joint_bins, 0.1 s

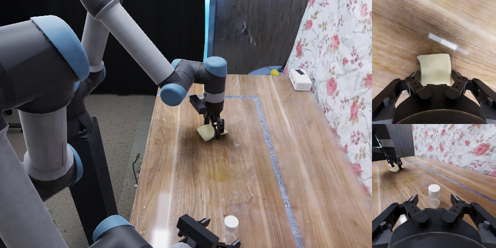R joints -222 -66 133 -151 -25 -96, 551 -265 83, 58 70 -42, 77 -64 0, 85. L joints -196 -66 114 -138 -90 140, 550 229 13, 0 0 -100, -40 92 0, 85. Camera 469 -711 772, -2 79 -61, 100 2 0

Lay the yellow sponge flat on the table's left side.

128 128 128 128 128 128 255 128 127 128 129 128 128 254
